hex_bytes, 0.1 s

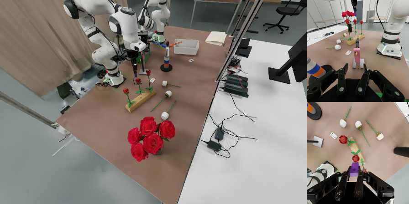R -159 518 677, -7 100 -3, 28 -1 -96, 29. L -142 685 1242, -6 54 -84, -100 3 9, 57. Camera 882, -4 80 60, 100 5 0

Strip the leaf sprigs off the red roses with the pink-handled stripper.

800800800800800800FFF7FE8018887E48077F859E
